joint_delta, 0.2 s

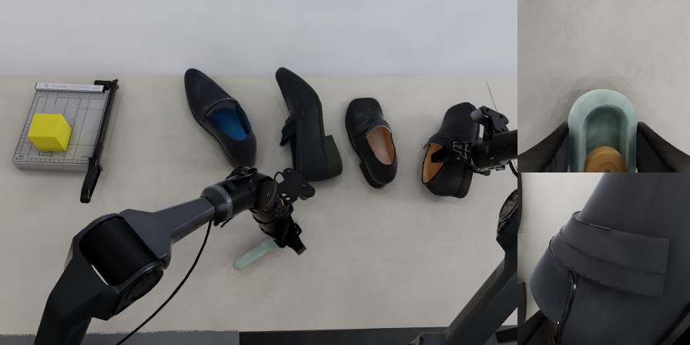R joints -33 134 -102 33 65 -41, 438 -483 50, 30 39 -87, -7 -90 -43, 72. L joints -46 127 -89 -21 43 22, 282 -96 34, -1 -35 -93, -82 -53 21, 42. Camera -11 3 859, 47 -5 -88, -4 -100 4

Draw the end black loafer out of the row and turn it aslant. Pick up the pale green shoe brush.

R500470486489527519459 L501468473521557478458
